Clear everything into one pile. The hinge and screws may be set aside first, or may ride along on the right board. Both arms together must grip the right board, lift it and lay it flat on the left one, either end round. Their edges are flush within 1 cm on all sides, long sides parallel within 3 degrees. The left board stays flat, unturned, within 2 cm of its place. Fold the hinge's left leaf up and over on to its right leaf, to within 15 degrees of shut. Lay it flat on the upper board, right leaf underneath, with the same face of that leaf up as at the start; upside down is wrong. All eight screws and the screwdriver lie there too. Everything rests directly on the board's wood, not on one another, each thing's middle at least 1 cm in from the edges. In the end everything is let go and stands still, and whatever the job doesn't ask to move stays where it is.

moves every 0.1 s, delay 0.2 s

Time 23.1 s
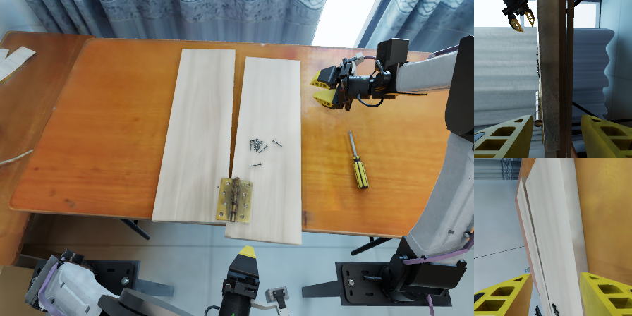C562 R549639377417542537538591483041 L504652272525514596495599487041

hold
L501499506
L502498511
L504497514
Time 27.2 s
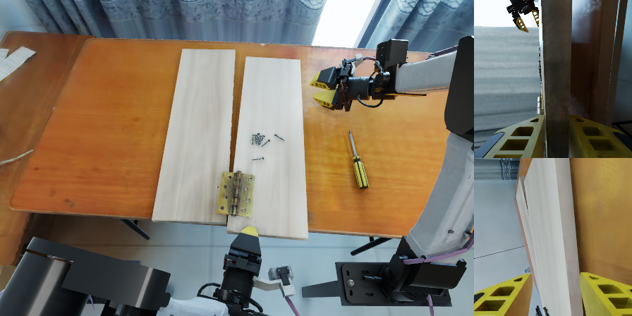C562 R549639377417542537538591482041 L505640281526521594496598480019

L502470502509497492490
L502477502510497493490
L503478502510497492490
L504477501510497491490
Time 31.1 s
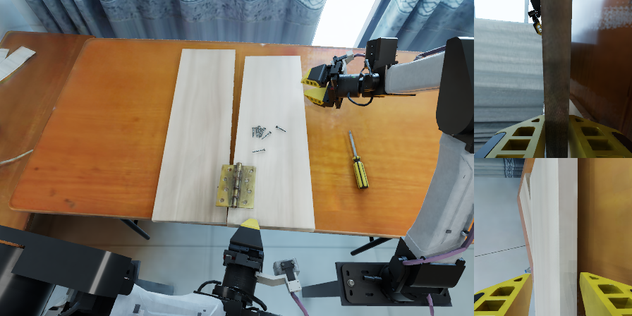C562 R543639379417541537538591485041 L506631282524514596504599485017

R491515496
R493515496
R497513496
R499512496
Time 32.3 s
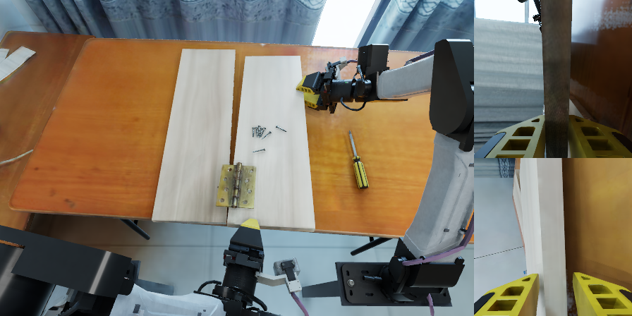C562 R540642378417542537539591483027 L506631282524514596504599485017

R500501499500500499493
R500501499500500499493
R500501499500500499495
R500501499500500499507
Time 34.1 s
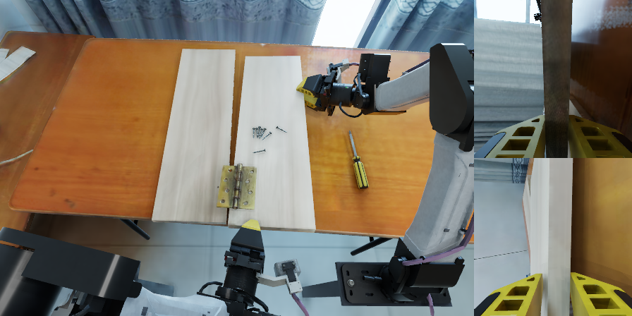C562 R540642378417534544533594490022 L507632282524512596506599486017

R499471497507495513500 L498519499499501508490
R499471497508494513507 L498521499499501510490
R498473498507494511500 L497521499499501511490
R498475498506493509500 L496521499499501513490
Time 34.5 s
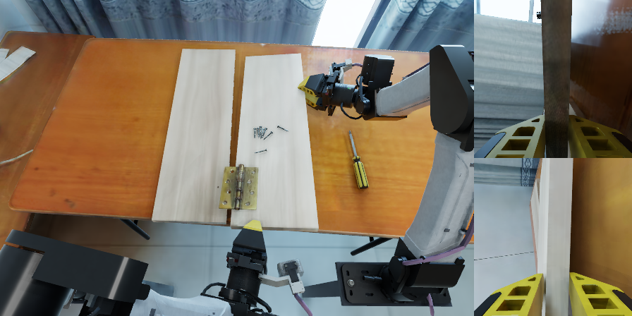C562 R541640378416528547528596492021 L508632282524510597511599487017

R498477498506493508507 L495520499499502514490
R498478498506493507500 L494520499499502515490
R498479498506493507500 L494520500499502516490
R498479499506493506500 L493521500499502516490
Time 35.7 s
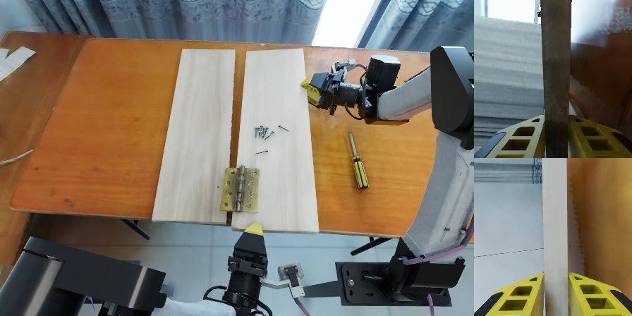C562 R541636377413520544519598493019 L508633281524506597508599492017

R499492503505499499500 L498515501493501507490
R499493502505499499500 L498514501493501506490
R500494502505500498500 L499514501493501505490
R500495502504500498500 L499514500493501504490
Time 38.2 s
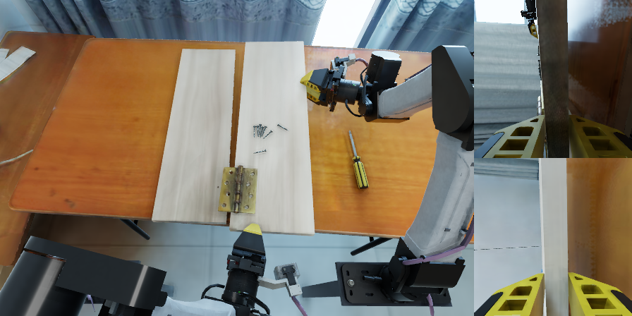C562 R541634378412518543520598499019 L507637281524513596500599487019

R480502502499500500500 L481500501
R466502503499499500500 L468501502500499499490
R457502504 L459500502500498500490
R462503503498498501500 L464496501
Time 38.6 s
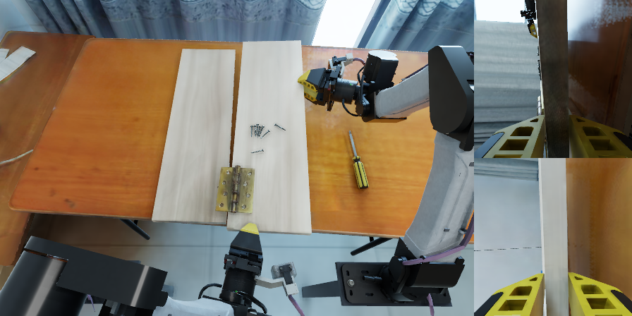C562 R536633378412519544521598500019 L503638282523512596501599487019

R460505503497497502500 L461496502
R458509503496497501500 L458497502
R463512503495497501500 L461497502499499500490
R461516503494497501500 L460499502
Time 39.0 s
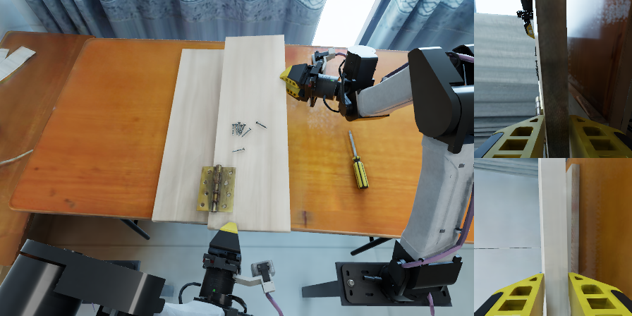C562 R524630380412518544522597503019 L492638283522511597501599488020

R460523503493498500500 L459501501499498500490
R464527502492498499500 L461502501
R463529502492498498500 L460503502498497499490
R466528502492499498500 L462504502
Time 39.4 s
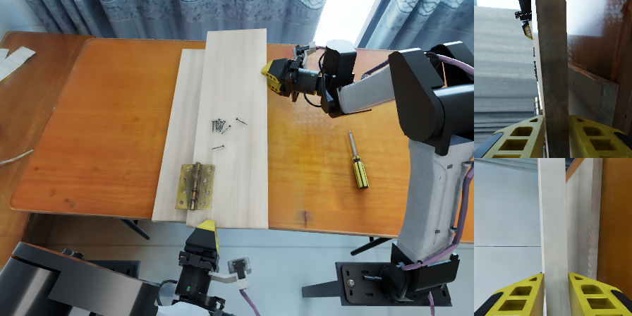C562 R511629381411518542522597506019 L482639284521511597502599488020

R468528503492499498500 L464504502
R474528502492499498500 L470503502
R479528502492499498500 L475503501
R482527501493499498500 L478502501
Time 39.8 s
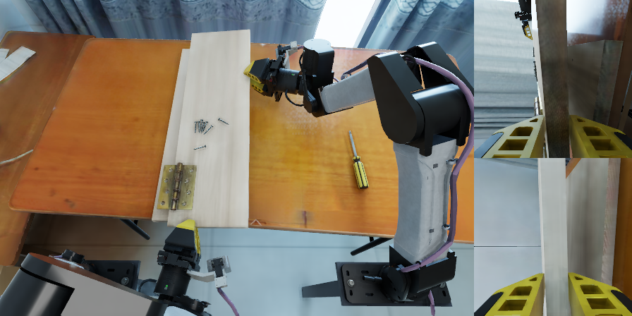C562 R502630382411520541524597505019 L473640284521511597504599488020

R484526501493499498500 L480502501
R486526501493499498500 L482501501
R487525501493499498500 L484501501
R488524501494499498500 L484501501500498502490
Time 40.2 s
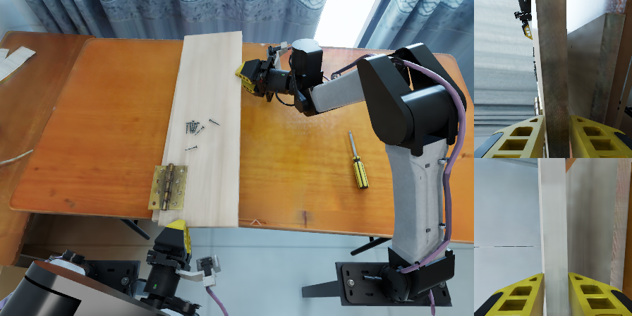C562 R497631382411521541525597505019 L469641284521512597505599487020

R488524501494499498500 L484501501
R488524501494499499500 L484501501500498502490
R491524501494499499500 L487500501500498503490
R494523501494499499500 L489499501500498503490
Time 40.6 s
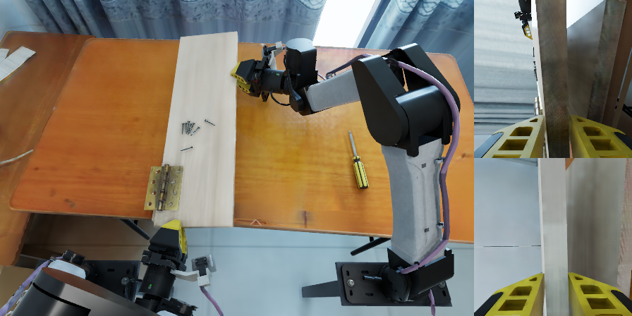C562 R494631382411522540526596505019 L467641284520512597506599487020

R496523501494499499500 L491499501500499503490
R497522502494500499500 L492498501500499503490
R497522501494500499500 L492499501500499503490
R497522501494500499500 L493499501500499503490
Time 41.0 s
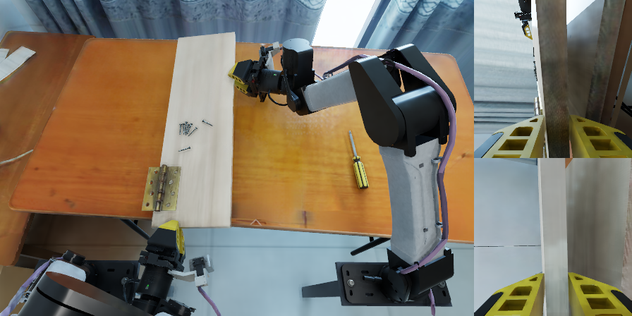C562 R493632382411523540526596505019 L466641284520512597506599487020

R499521501494500499500 L493498501500499503490
R502518500495500499500 L495498501
R503514499496500499500 L498497501
R502508498 L500496500
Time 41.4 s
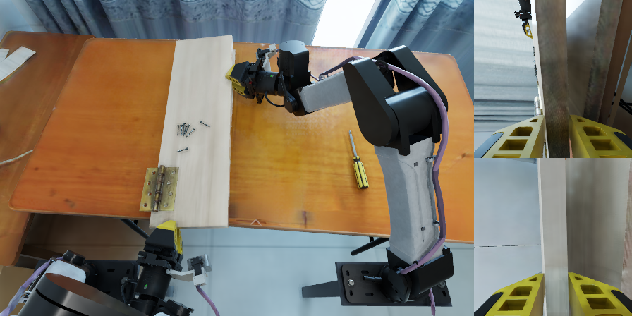C562 R492635383411524539526596502019 L464642284518514597505599485020

R501505498 L502496500501502501490
R501503499 L503495500502503501490
R501502499 L504496500502503501490
R501503499 L504496499502503501490
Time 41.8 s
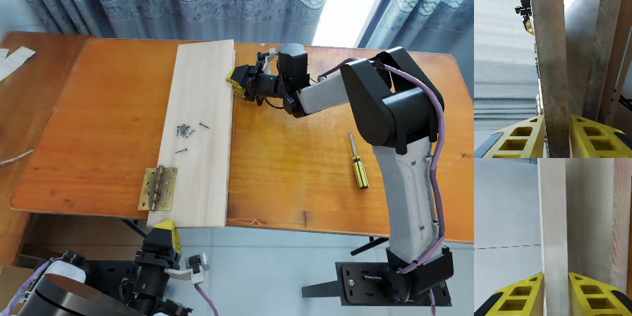C562 R492636383411525539527596500019 L463642285517514598505599485020

R501502499 L504497499502503501490
R501502499 L504497499501503500490
R501502499 L504497500
R500502499 L504497500
L504498499
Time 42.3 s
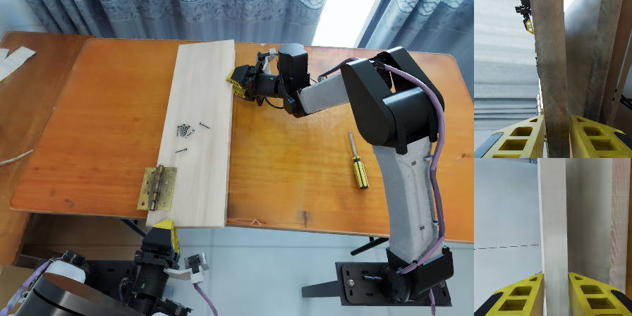C562 R492637382411525538527596499019 L463642285517514598504599485020

L504499499
L504499500
L503499500
L504499500
L504499499
L504499499
L504499499
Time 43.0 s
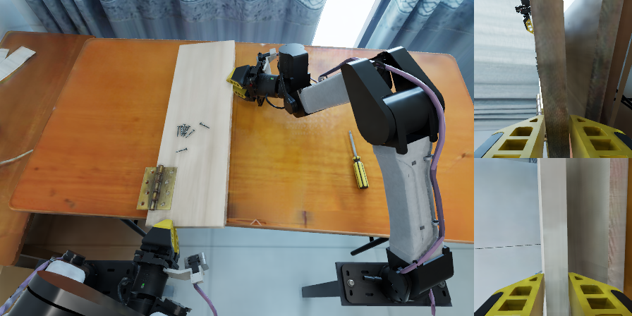C562 R492637382411525538527596499019 L463642285517514598504599485020

L503499500
L503499500
L503499499
L503498499
L503498500
R501501501 L503499500
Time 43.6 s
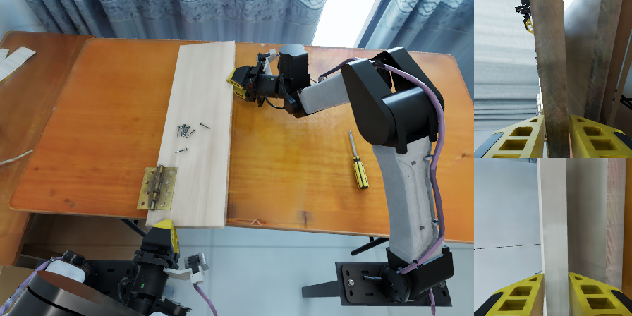C562 R492637382411525538527596499019 L463642285517515597504599485020

R501503501500501498500 L504501500
R501505501500501497500 L505502500
R501507501500501496500 L505503500
R502508502500501493500 L505504500
R501510502501501491500 L504506499
R501511502500502488500 L503508500
R501512502501503486500 L502509500502502500490
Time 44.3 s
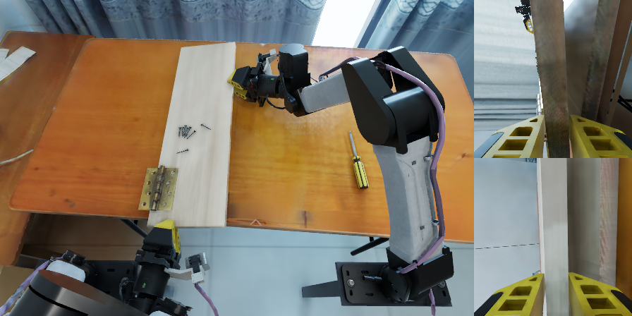C562 R493639382412529537530595499020 L463643285517515597505599484020

R500510502501503487500 L502507500
R500507502501503489500 L503504499
R500505501500503492500 L503502499
R501504500501504493500 L504501499501501497490
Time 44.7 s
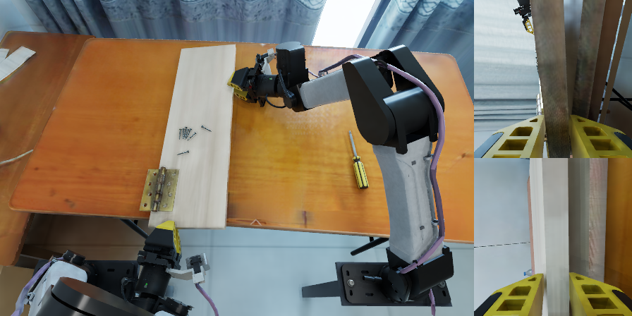C562 R493641383413534535536593499021 L463645285517514598503599485020

R501504500501504494500 L504501499501501497490
R501504500501504494500 L504500499501501497490
R501503500500504494500 L503499499
R501503500500504495507 L503499499500501497490
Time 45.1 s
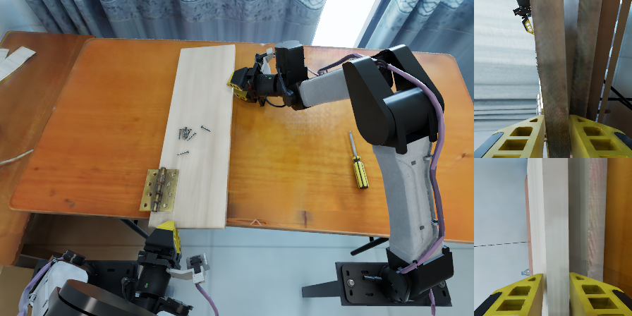C562 R493641383414536535538592500021 L463646285517514598503599486020

R502504500500503496500 L502499500
R502504500500502498500 L502499500
R502504500 L503499499
R502504499 L503499499
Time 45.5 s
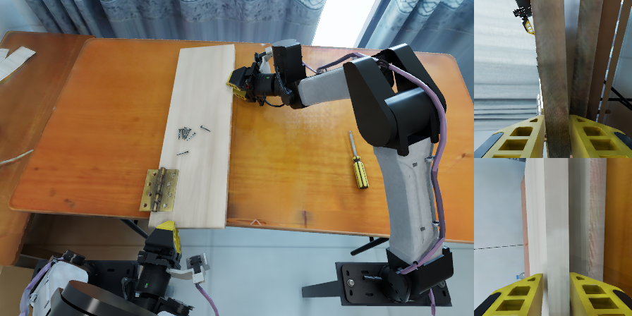C562 R492641383416539538542591500022 L463646285517514598503599486020

R502503499 L503499499
R502503499 L502499500
R502503499 L502499500
R502503499
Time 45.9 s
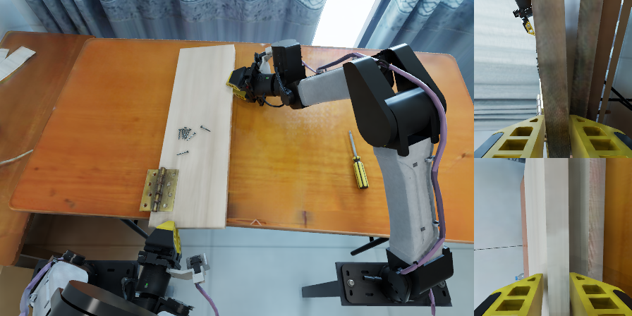C562 R492641383417540538543590500022 L463646285517513598503599486020

R502502499 L502500499
R501502499 L502500499
R501502499
R501502499498500500514
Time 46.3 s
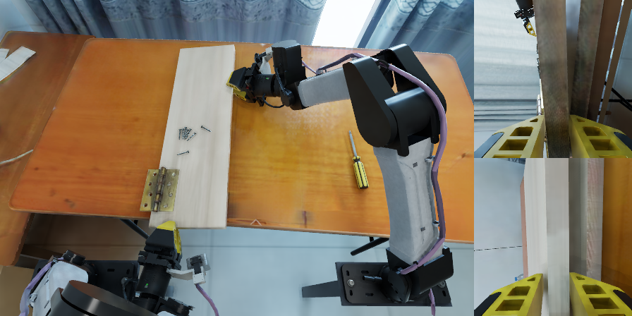C562 R493641383417539539543590500022 L463646285518513598504599486020

R501502499498500500508
R504500500
R507501500 L498503500498497497490
R510501499 L497504500498498498490
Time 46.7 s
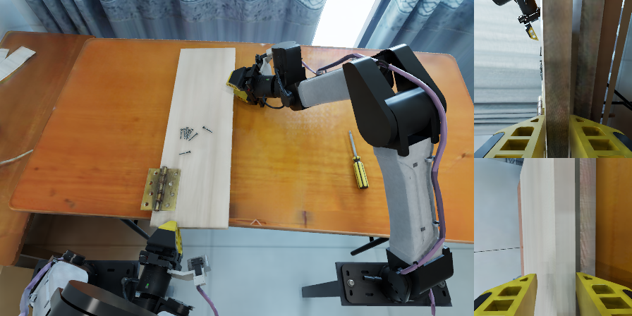C562 R493642383418541540544590499031 L464645285520512597502599488019

R512502498 L497504500498498500490
R515502497 L497505501498498501490
R515500497499499501500 L498506500498498500490
R520493491499498497500 L498507500497498500490
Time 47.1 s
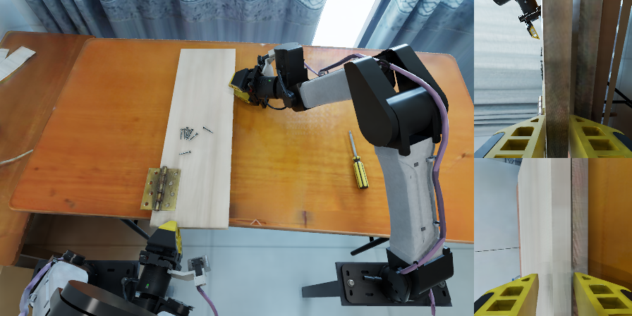C562 R496643383418541540544590499030 L464645285520512597499599488019

R524486486499498493500 L498508500497498501490
R530483479499498489500 L498508500497498501490
R535485475498499486500 L499507500498497501490
R536495473496500485500 L498507500498497501490
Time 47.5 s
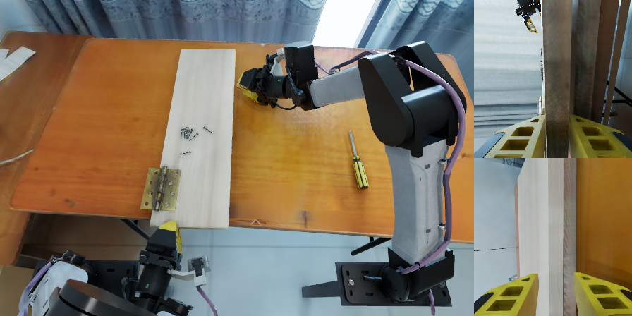C562 R503638381420544541549587502030 L464645285520512597498599488019

R538508469494500483506 L497507500498497501490
R539517465493501482506 L496506501498497501490
R540521462493501481500 L496506500498497501490
R529518471493501486500 L496506500498497501490
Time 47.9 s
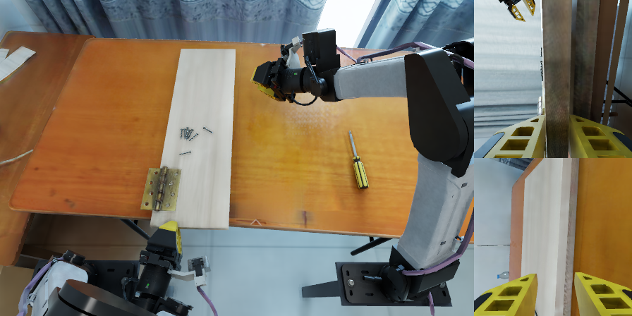C562 R513632373426553543560580506035 L464645285520512597498599488019

R529515473494501486500 L496506500498497501490
R532515471495501486500 L496506501498497501490
R538517463494501484500 L496505501498497501490
R530514472494501488500 L496504500498497501490
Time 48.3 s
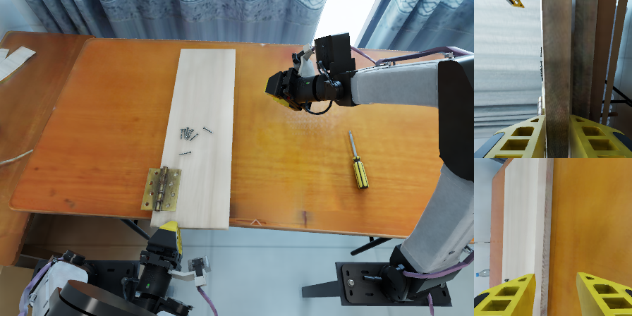C562 R521633365435562543571570506035 L464646285520512597498599488019

R529513473495501487505 L496503500
R531515469494501486505 L497503500
R537517461493502484500 L496502501
R529515470493502488500 L496502501
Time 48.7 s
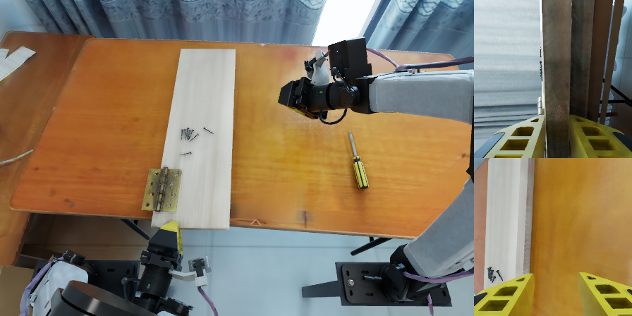C562 R529632359442568544578562506039 L464646285520512597498599488019

R529514471494502487500 L496502501
R531515468494502486500 L497502500
R538517460493502484500 L497502500
R530514469493502488500 L497502500
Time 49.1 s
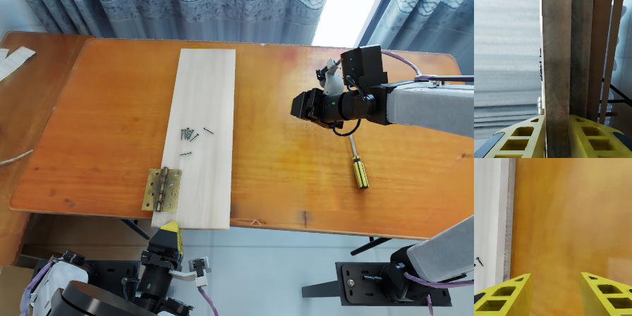C562 R538633350452575545586551506040 L464646285520512597497599488019

R530513470493502487505 L497501501
R531515467493501486505 L497501501
R537517459492502484500 L497501500
R529515467493502488500 L497501500
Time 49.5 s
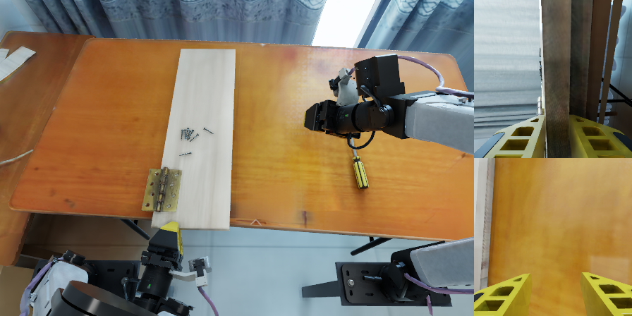C562 R546633342462580547592539506044 L464646285520513597497599488019

R529514468493502488500 L498501500
R532515465492502487500 L498500501
R538515459492502484500
R529513466492502488500
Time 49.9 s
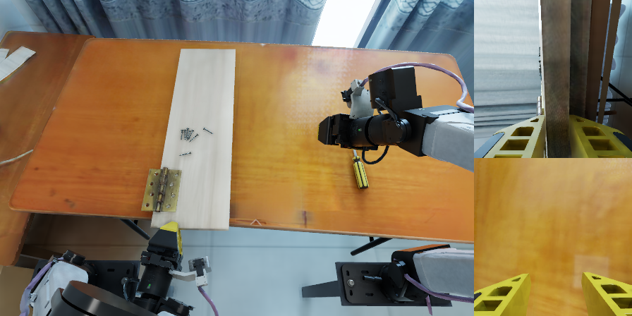C562 R555633335473583548596528506044 L464646285519513597497599487019

R526514467492501488505
R525516468491502489505
R526516466491502489500
R524514469491502490500
